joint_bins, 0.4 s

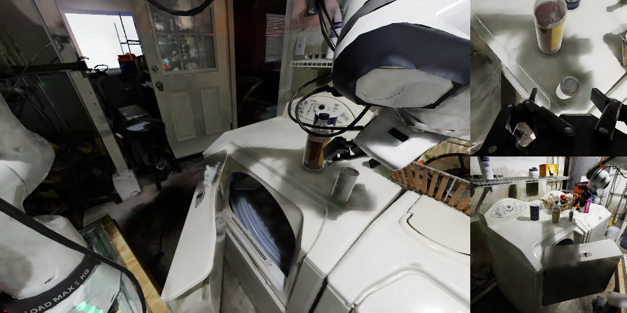R joints -28 15 -18 -110 47 122 76, 534 -361 120, 47 32 -82, 55 -84 -1, 88. Camera 112 -386 356, 62 58 -52, 66 -75 -4

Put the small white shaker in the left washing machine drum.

128 128 128 128 128 128 128 255
